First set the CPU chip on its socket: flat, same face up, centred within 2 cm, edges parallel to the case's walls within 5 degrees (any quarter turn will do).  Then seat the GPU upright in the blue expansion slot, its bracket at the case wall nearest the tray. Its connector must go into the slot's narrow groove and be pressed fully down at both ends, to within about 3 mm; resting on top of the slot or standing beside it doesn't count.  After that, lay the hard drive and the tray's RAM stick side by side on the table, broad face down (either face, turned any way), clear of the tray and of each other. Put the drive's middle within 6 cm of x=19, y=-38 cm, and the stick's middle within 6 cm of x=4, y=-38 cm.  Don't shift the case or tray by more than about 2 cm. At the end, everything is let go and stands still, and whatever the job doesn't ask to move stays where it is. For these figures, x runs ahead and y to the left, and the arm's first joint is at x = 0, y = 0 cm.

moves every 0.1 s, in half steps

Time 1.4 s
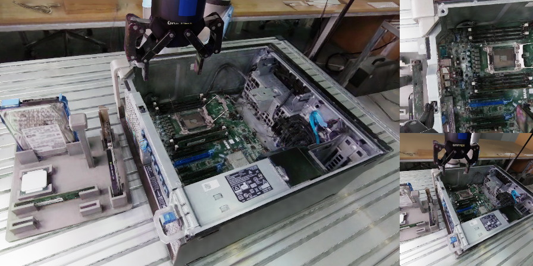C548 R500568336500600506594498535090

R482502491500500500472
R464504483501500502472
R432506465503500501472
R405506450504500503490
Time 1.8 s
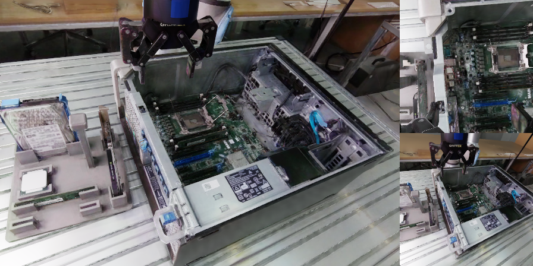C548 R496568334500600507594498535073

R371510434506500503481
R344512421507500505500
R322514412507500505500
R309516405507500505500
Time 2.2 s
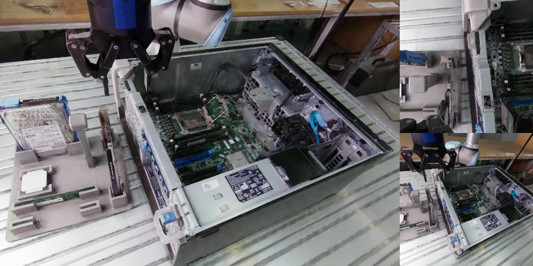C548 R479569325498600510594499535062

R300518401509500504500
R297518400509500504500
R301542402509500504500
R310564407509500504500
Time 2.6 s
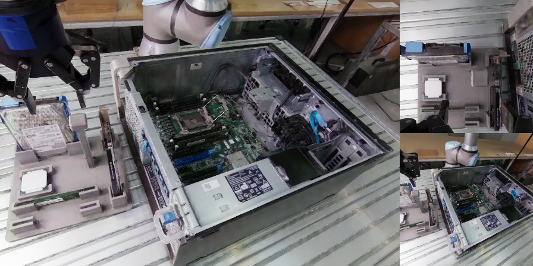C548 R456572313496599513594499535062

R344594425507500505500
R377618440505500504500
R417620462
R448616477
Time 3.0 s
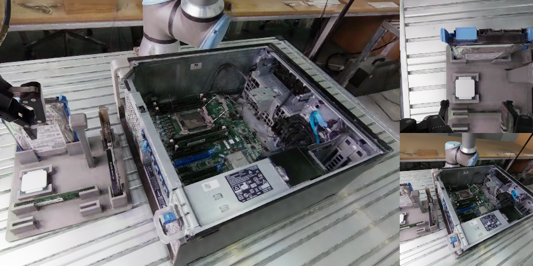C548 R440584305494599515594500534062

R471592488
R486570494
R492544497
R496526500
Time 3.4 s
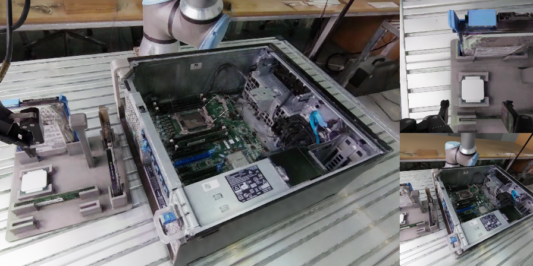C548 R437593304494599516594500534062

R498514501
R498508501
R500504500
hold
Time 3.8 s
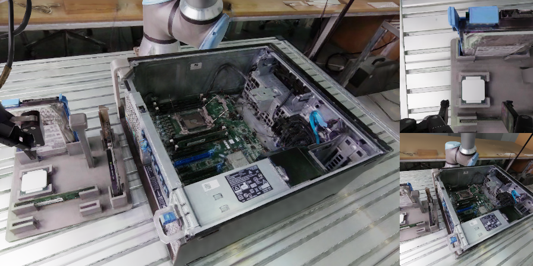C548 R437595304494599516594500534062

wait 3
R498520505
R498538510
R498574517
R496602522
R498618522
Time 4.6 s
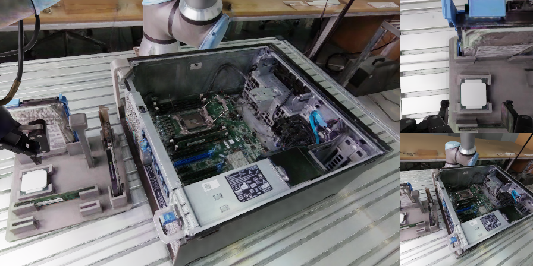C548 R437602306494599516594500535062

R497626520
R498610514
R498594510
R498566505
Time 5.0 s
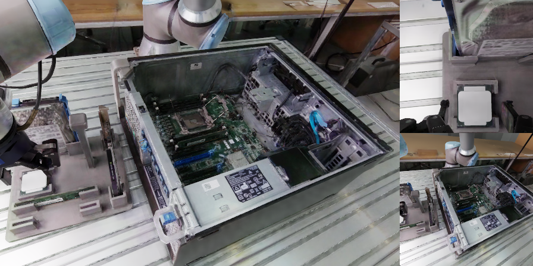C548 R436616307494599516594500535062

R499546503
R499526503
R501514502
R501508502
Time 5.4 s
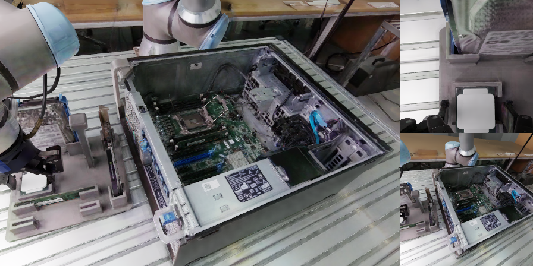C548 R436620308494599516594500535062

R500504500
hold
hold
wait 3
R500498500500498500460
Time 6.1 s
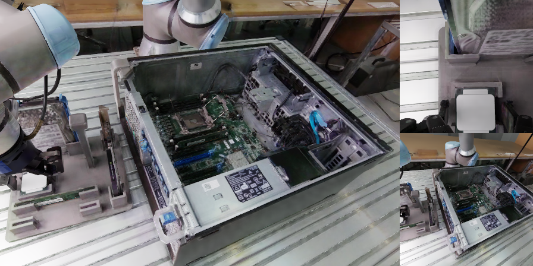C548 R436620308494599516594500535062

R500498500500498500460
R500498500500498500460
hold
R500498500500500500460
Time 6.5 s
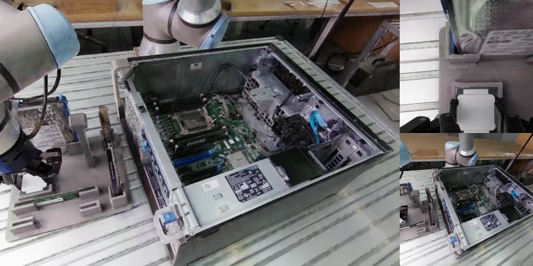C548 R436620308494599516594500535043

R500498500500500500460
R500498500500500500460
R500478500500500500460
R500458500
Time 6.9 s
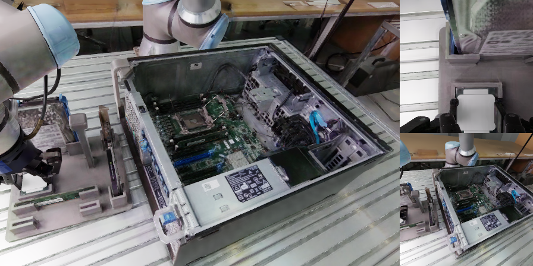C548 R436620308494599516594500535043

R500420500
R500390500
R500350500
R500320500
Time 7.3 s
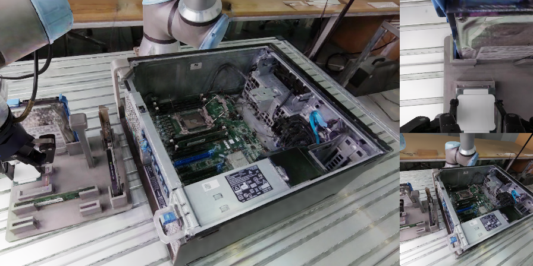C548 R436608308494599516594500535043

R508298507
R519286515
R560310541
R597336565500498500490
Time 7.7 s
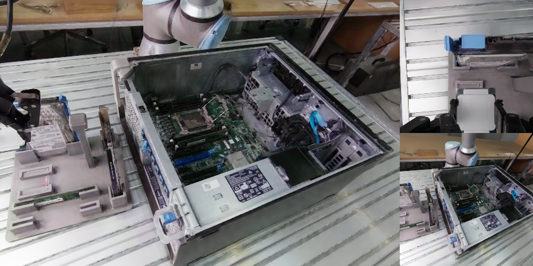C548 R439584309494599516593500536043

R636386589
R663426607500496500490
R679460619
R688480624500494500490
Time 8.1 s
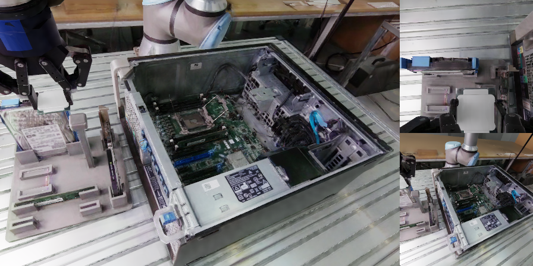C548 R457573321494599516593500537043

R690490627
R692494628500494500490
R693496630
R693498630500494500490
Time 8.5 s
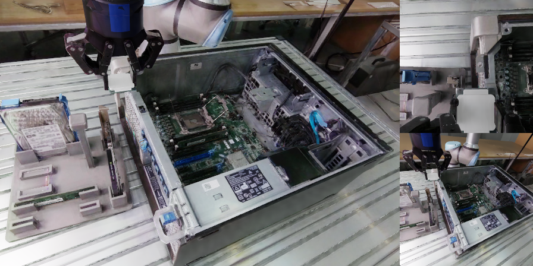C548 R480572336493599516592500539043

R691506631
R690516629500494500490
R674554619
R658590610
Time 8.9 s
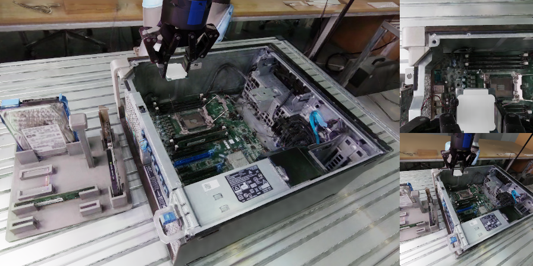C548 R502574350493599516591500542043

R619624582
R585646560
R552640539
R530630523
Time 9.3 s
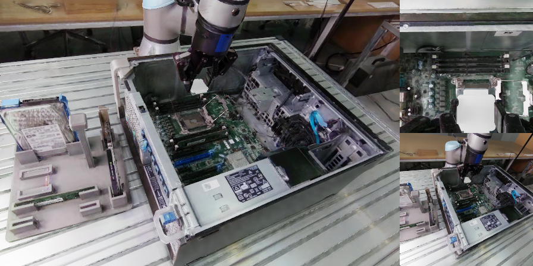C548 R514590358493599515591500542043

R516598514
R508572507
R505546504
R502526504
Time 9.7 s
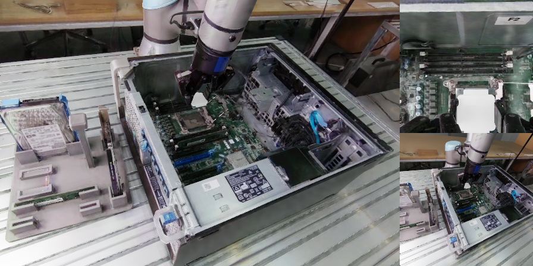C548 R515599359493599515591500542043

R501514502
R501508502
R501504502
hold
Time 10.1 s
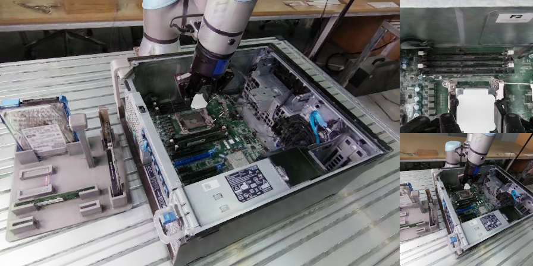C548 R515601360493599515591500542043

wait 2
R501520502
R501538502
R503564501
R503582501
R503580501
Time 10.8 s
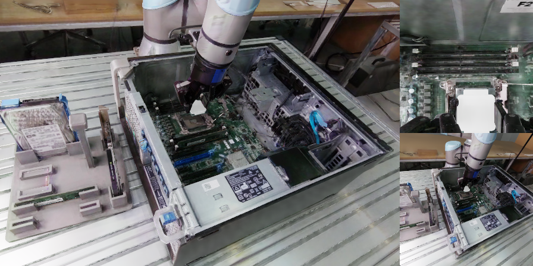C548 R516607360493599515591500542043

R503574501
R501554502
R501538502
R501524502
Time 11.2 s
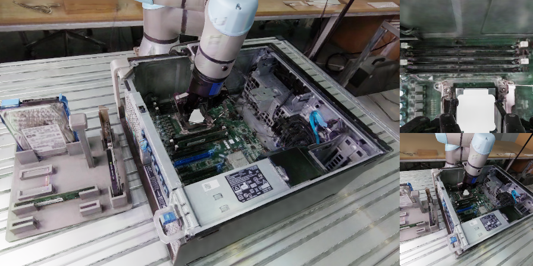C548 R516614360493599515591500542043

R500514500
R500506500
hold
hold
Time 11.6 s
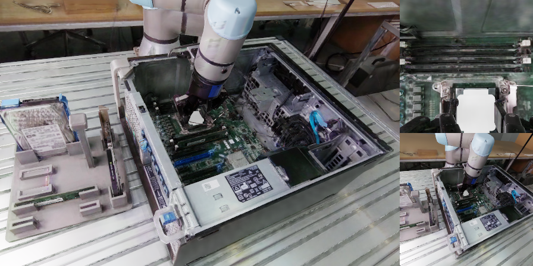C548 R516615360493599515591500542043

R500500500500500500514
R500500500500500500511
R500500500500500500511
R500500500500500500511
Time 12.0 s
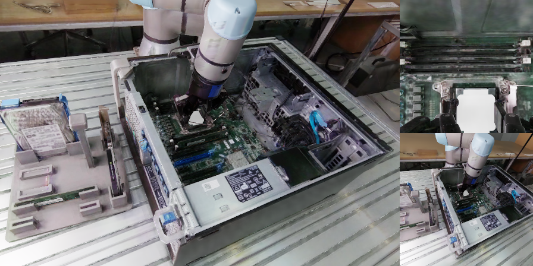C548 R516615360493599515591500542049

R500500500500500500511
hold
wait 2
R500482500
R500462500
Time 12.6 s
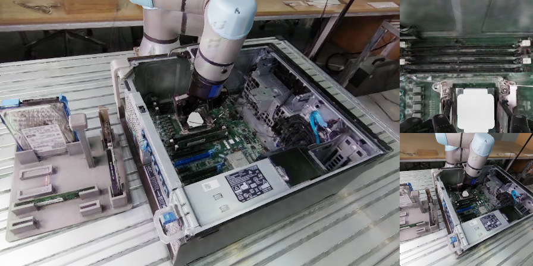C548 R516615360493598516591500542054

R500426500
R501396497
R500358500
R500330500
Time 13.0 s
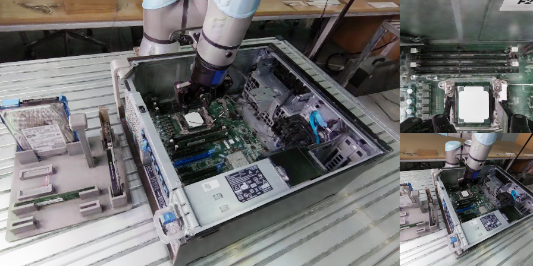C548 R516604360493598516591500542054

R486310487499500498500
R473300474498500496500
R437328440495502494500
R407358411493504490500
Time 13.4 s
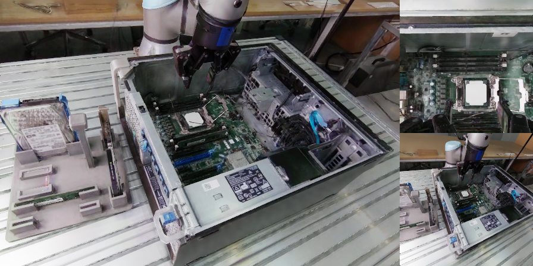C548 R513582356494599515591499542054

R379404384491506487500
R360438365489506483500
R350466354489506483500
R343480349487506484500
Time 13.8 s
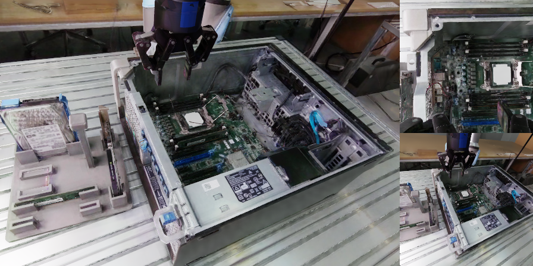C548 R498573341501599511592495540054

R342496347487506484500
R342508347487506484500
R366542371488506486500
R389574395490504489500
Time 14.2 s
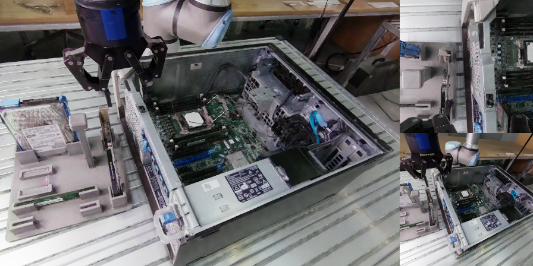C548 R480574324507600506592491538054

R426590430494504492500
R453596457495502496500
R476580479
R488562490
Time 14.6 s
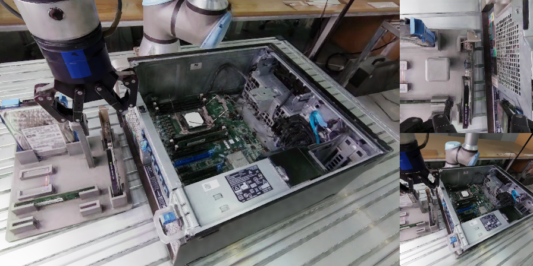C548 R473585317510599504592490537054

R494538497
R497522499
R497512499
R500506500
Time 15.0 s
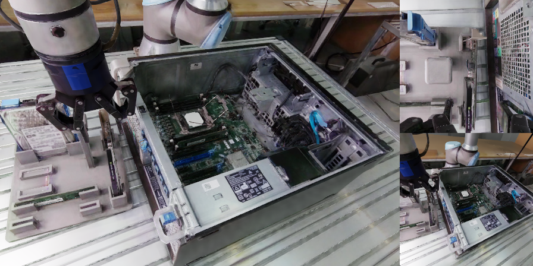C548 R472588317510599504592490537054

hold
hold
hold
hold
R500518500500500500473
